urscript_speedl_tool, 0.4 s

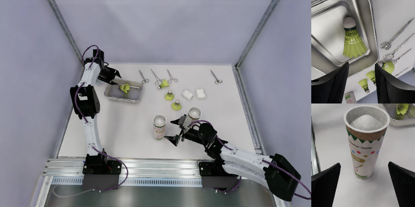R 66 813 336, -91 12 41, 41 -3 91, 84. L -250 852 692, 21 91 36, 41 -41 81, 43. Camera 963, -1 86 52, 100 1 0

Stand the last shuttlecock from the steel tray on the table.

speedl(in_tool([0.000, 0.000, 0.000, 0.00, 0.00, 0.00]), a=5) # right
rq_move(0) # right
speedl(in_tool([0.024, 0.007, 0.013, 0.03, 0.00, -0.08]), a=5) # left
rq_move(125) # left
